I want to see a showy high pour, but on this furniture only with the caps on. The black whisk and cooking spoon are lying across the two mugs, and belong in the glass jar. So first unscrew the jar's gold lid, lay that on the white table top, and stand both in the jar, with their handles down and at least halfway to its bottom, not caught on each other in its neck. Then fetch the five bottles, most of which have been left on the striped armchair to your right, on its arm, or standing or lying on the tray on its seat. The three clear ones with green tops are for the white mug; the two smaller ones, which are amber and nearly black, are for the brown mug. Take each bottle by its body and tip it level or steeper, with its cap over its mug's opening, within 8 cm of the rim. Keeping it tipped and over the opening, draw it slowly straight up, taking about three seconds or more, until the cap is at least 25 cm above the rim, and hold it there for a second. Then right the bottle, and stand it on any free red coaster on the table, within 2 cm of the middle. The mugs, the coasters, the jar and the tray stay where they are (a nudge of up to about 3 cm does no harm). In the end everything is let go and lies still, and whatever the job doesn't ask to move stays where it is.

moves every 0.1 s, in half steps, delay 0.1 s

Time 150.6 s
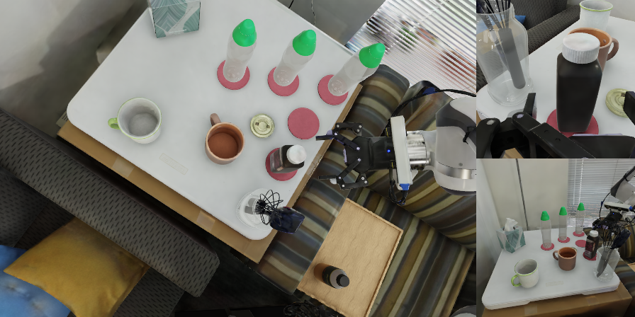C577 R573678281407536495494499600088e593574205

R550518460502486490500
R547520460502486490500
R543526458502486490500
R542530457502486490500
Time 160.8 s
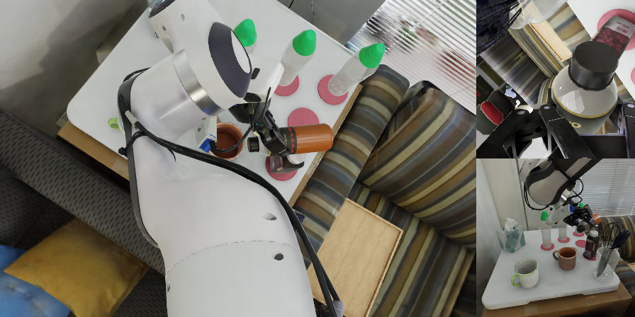C577 R548659285563568462488557582051e524568201

R463528534512496480490
R472528529509496482490
R484520521505498488490
R492512515504500492490
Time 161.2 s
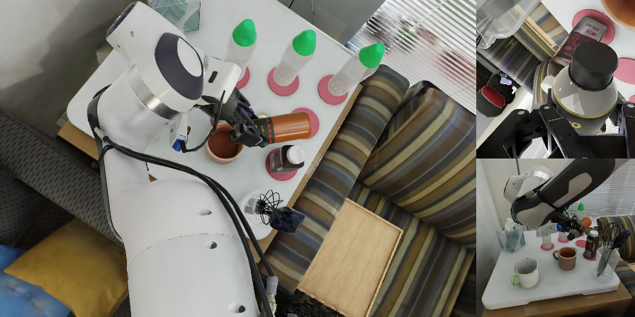C577 R540667291572562470491552585051e519581203

R493512511503500495490
R494518508503500495490
R495516504503500495490
R497508505
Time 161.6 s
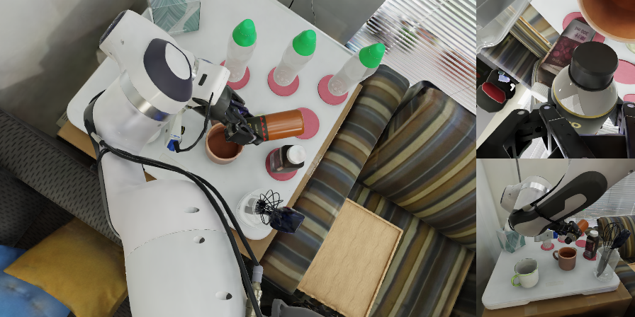C577 R539671293575560472493550586051e519589205

R498500504502500496490
R500502503
R501506502
R503506500
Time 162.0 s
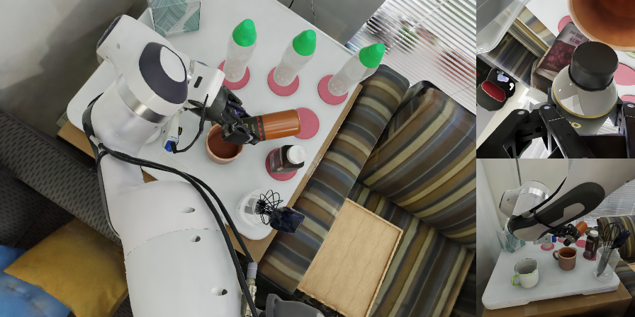C577 R538673293576559472493549587051e519592205

R503504503502500496490
hold
R501496502
R503492500
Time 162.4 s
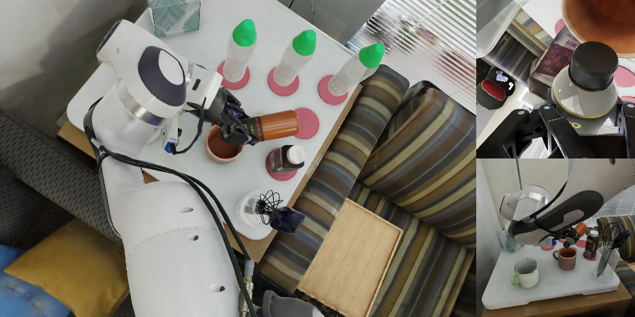C577 R538675294576559473493549587051e519594205

R503490500
R502490499
R502492499
R502494499
hold
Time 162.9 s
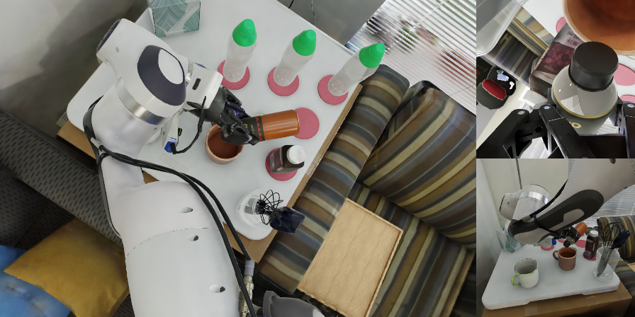C577 R538675294577558473494549587051e519594205

hold
hold
hold
hold
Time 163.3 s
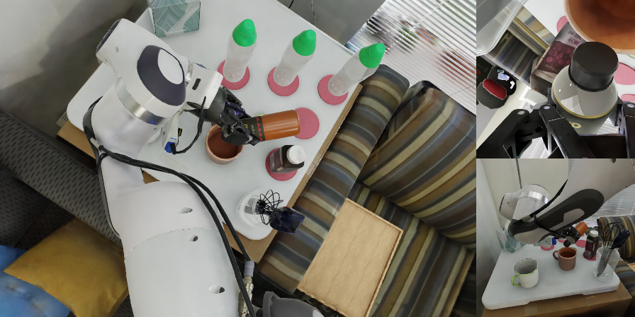C577 R538674294577558473494549587051e518594205

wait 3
R500494500
R500488500
R500482500
R500480500
R500476500
R500472497
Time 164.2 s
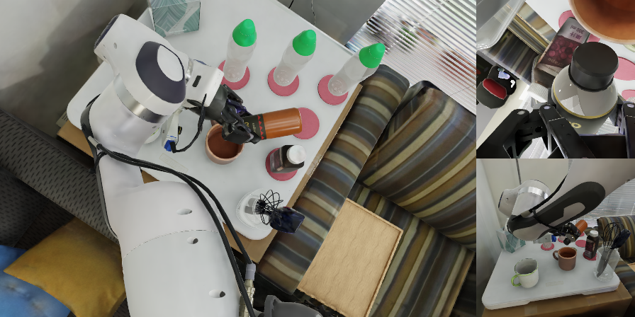C577 R538671294577558473494548587051e518591205

R500470497
R500472497
R500474500
R502474499
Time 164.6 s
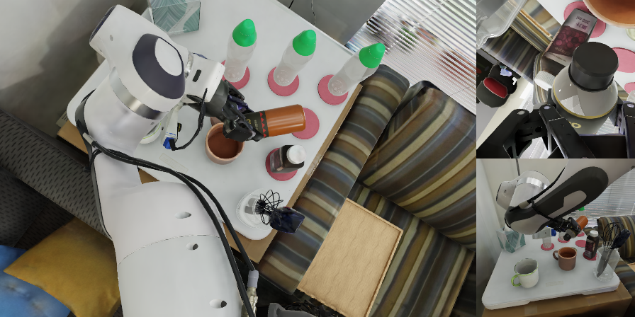C577 R538665294577558473494548587051e518587204

R502472499
R500472497
R499472498
R499474498
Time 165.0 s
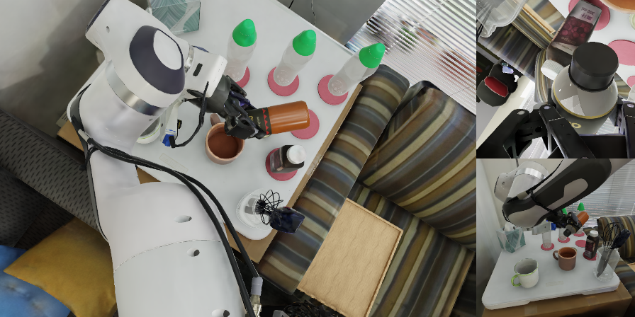C577 R538659294577558473494548587051e518584203

R500472500
R502472499
R502472499
R500472497
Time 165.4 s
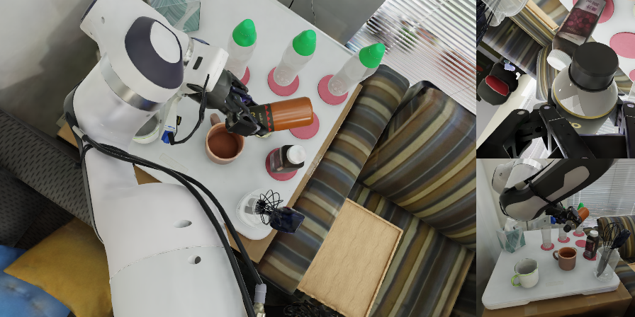C577 R538654294577558473494548587051e518581203

R500472500
R500472500
R500474500
R499474498
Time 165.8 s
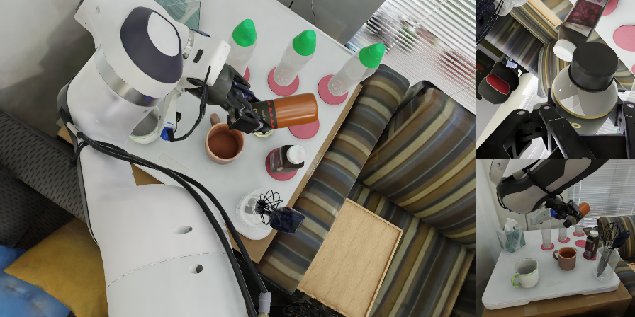C577 R538648294577558473494548587051e518579202

R499472498
R500470500
R500472500
R500472500
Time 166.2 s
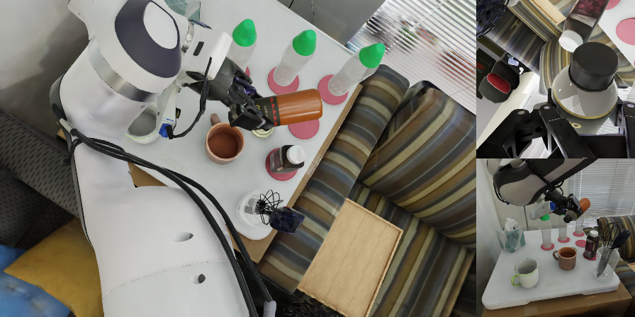C577 R538643294577558473494548587051e518576201

R500472500
R500472500
R500472500
R500472500
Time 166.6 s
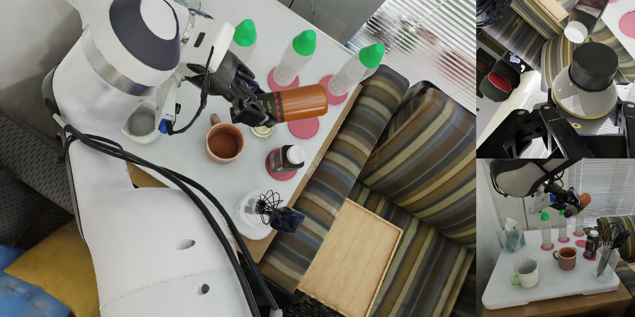C577 R538637294577558473494548587051e518575201

R500472500
R499472498
R499472498
R500472500
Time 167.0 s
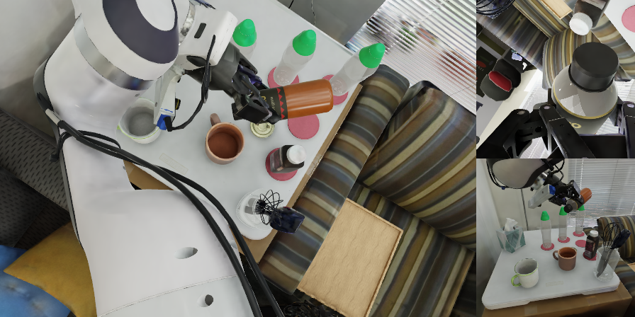C577 R538632294577558473494548587051e519573201

R500472500
R500472500
R500472500
R500472500
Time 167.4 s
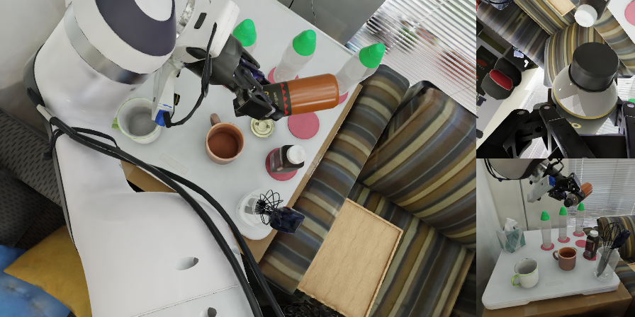C577 R538626294577558473494548587051e519572200

R500472500
R500472500
R500474500
R501476502
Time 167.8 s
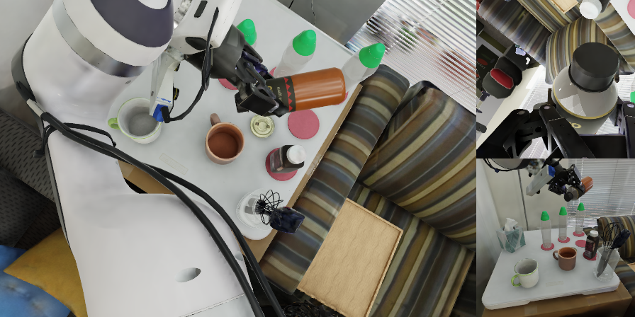C577 R538621294577558473494548587051e519571200

R501482502
R501484502
R500494500
hold
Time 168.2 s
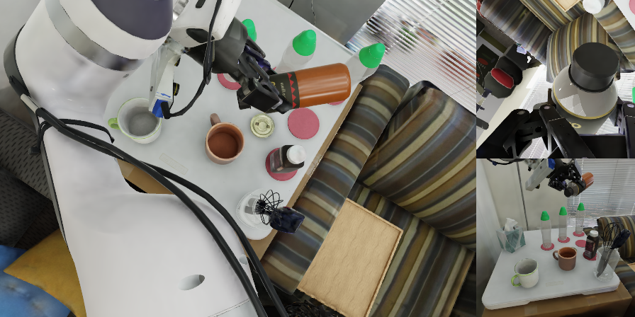C577 R538617294577558473494548587051e520571201

hold
hold
hold
hold
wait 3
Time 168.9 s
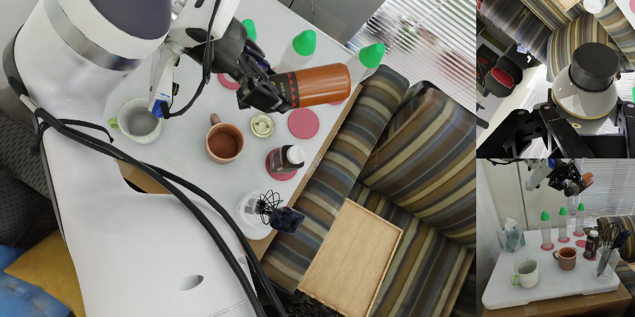C577 R538617294577558473494549587051e520571201

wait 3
R507508505504504507490
R515516508506508516490
R527530514510514528490
R533536514510516533490
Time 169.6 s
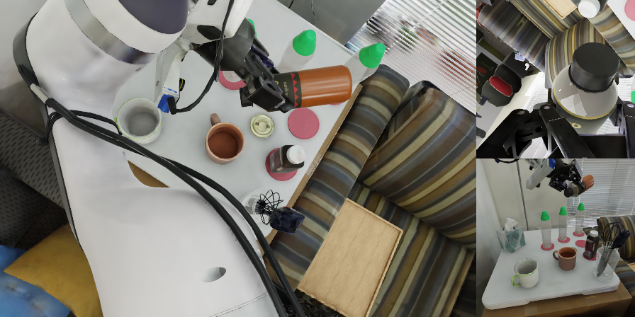C577 R540619295572564472494546589051e523570201

R532540513511518538490
R530540514511518535490
R529538515510518536490
R526538515510516536490
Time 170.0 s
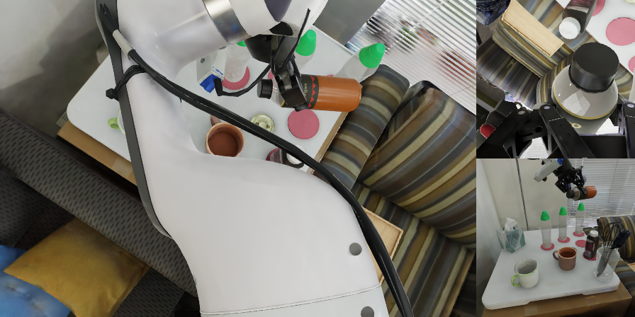C577 R548627298550581469495538592051e532562202

R524538516511518538490
R526536515513518537490
R526538515511518535490
R527540516511518535490
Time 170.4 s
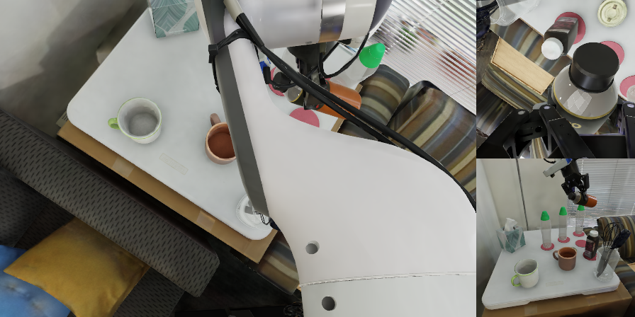C577 R554634302523593471498530595051e541557203

R524540516513518537490
R524536519514518535490
R523536515516518534490
R521538516516520534490
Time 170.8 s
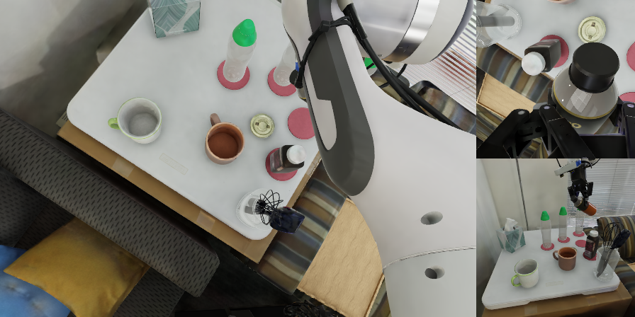C577 R560642306497598478504522597051e550554203

R521540516516520534490
R521536516516520534490
R517538514517520533490
R517538511517522533490
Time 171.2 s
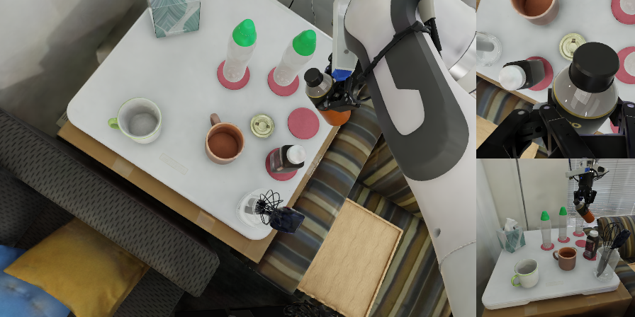C577 R566650309472596490513514598051e559553202

R517538511517522533490
R517538511520522533490
R516540510519522531490
R515542508519522531490
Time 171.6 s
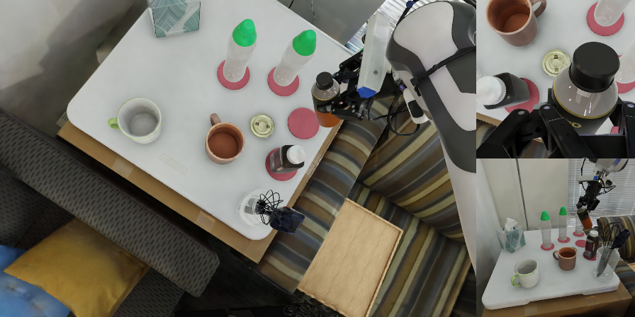C577 R570659311451587507525506597051e567553202

R513542510519522531490
R516544510519524531490
R514550507517524530490
R511550507517522530490
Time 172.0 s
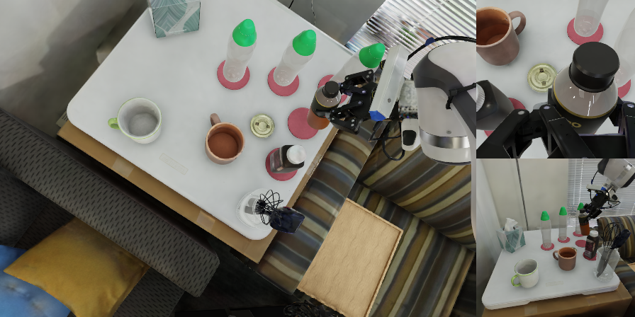C577 R574668312436572526539502592051e575556202

R505532506513514518490
R504526505507510512490
R500520506505510512490
R501528504506510513490
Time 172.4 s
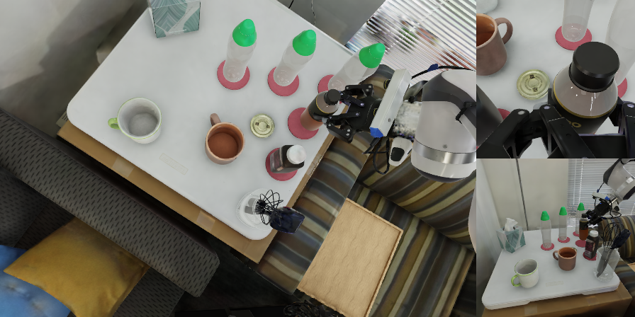C577 R575675313430561537546500589051e581560204

R508530501506510510490
R504514505502506506490
R495508504
R496514501
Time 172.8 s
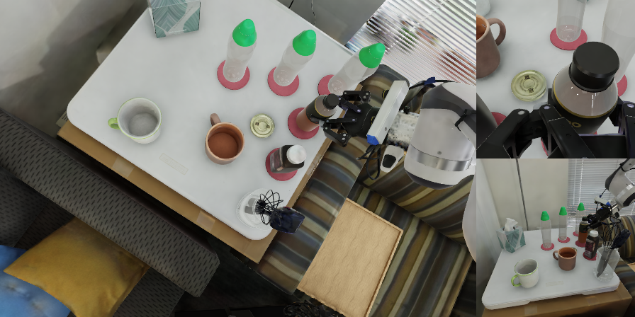C577 R576680313428556541550500587051e583564205

R500516500
R501510502
R501508504
R501508502
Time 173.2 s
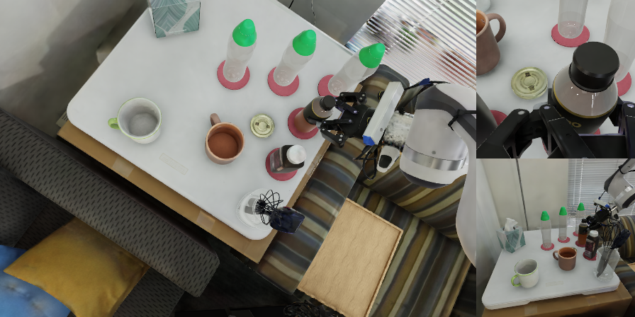C577 R575683313428557541550500587051e583566206

R501508502
hold
hold
hold
R501500502500504500536
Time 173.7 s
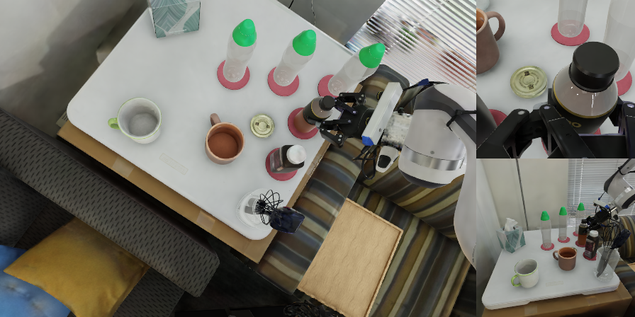C577 R575684313428556541550501587051e584567206

R503500500500502500536
R502498499500502500536
R500500497500500500529
R500500497500500500520
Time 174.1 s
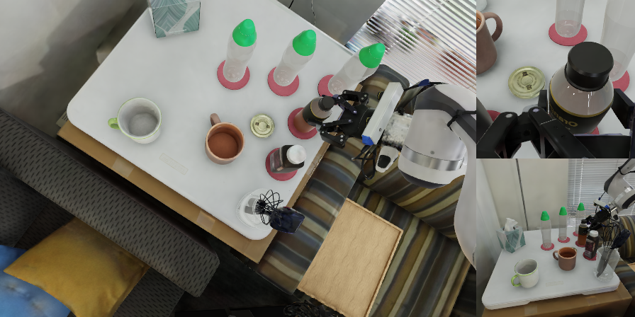C577 R576684313429556542551500586072e584566206

R499500498500500500512
hold
hold
hold
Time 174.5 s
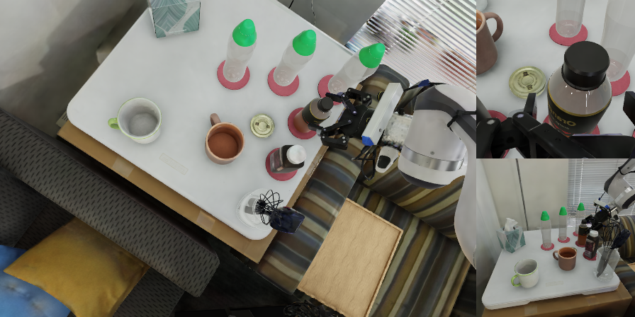C577 R576684313429556542551500586087e584566205

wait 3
R507494496
R514490491
R527478482
R535470476
R541462474
R541462474
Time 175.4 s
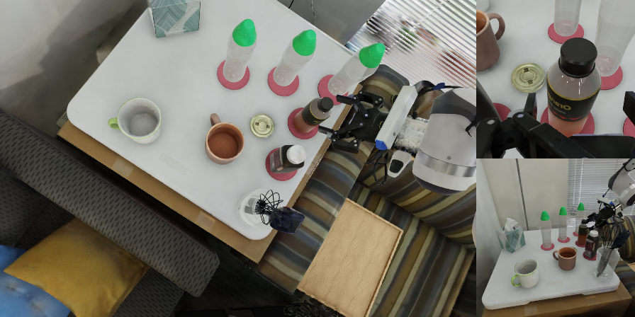C577 R582679310429556543551500586087e585562203

R538466473
R536468472
R527476480
R518484485
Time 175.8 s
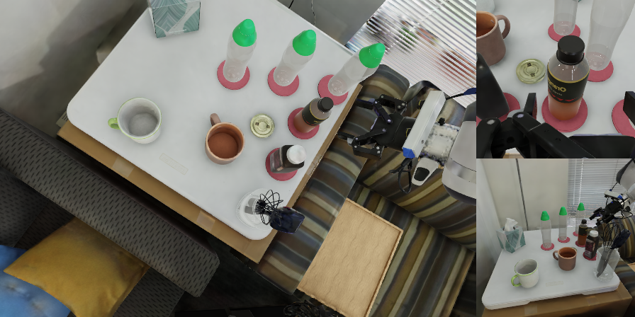C577 R590672305429556543551500586087e587557200

R505496493
R502500496
hold
hold
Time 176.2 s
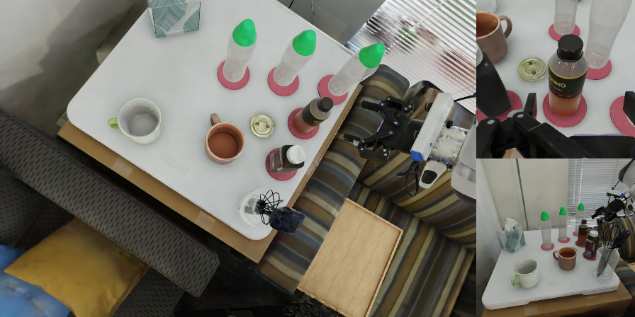C577 R591670304429556542551500586087e588556198

hold
hold
hold
hold
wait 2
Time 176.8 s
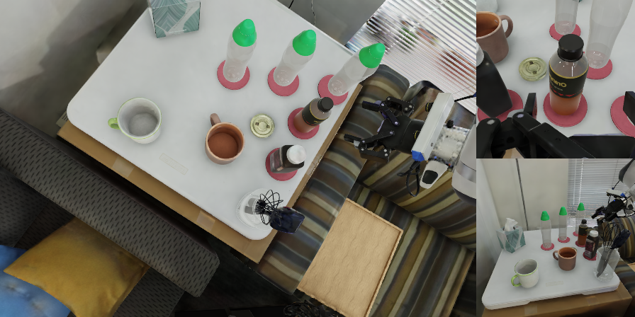C577 R591670304429556542551500586087e588556198

hold
hold
hold
hold
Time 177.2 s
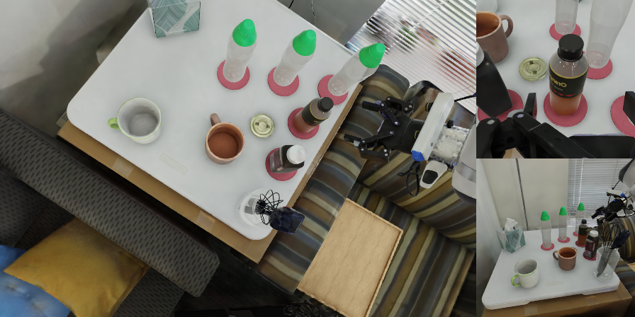C577 R591670304429556542551500586087e588556198

done
